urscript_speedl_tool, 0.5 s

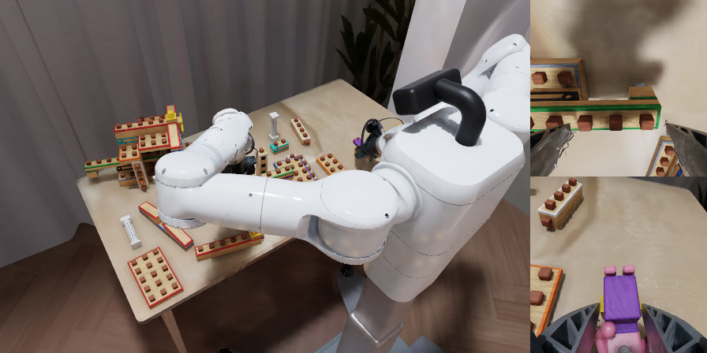R 335 888 1019, -25 66 71, 86 -18 48, 36. L -105 841 812, -10 96 25, -93 0 -37, 86. Camera 957, 0 71 70, 100 0 0

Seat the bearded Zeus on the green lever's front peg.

speedl(in_tool([0.027, -0.042, -0.020, 0.18, -0.03, -0.68]), a=5) # right
rq_move(255) # right
speedl(in_tool([0.011, 0.046, -0.025, 0.00, -0.08, -0.03]), a=5) # left
rq_move(3) # left
